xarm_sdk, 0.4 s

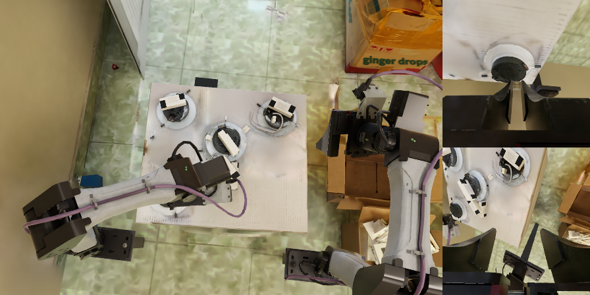R 293 -276 190, 39 42 -82, 24 -90 -35, 84. L 138 103 69, -2 3 -100, -98 -17 1, 15. Camera 31 -28 1037, 25 3 -97, 11 -99 0
right.set_servo_cartesian([292.5, -275.7, 189.6, -156.6, -27.3, 3.8])
right.set_gripper_position(823)
left.set_servo_cartesian([137.8, 102.7, 68.6, 179.4, 2.1, -80.0])
left.set_gripper_position(143)

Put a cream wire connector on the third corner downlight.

right.set_servo_cartesian([292.2, -275.7, 189.5, -156.6, -27.3, 3.8])
right.set_gripper_position(820)
left.set_servo_cartesian([139.9, 100.2, 54.7, 179.6, 0.4, -79.8])
left.set_gripper_position(0)
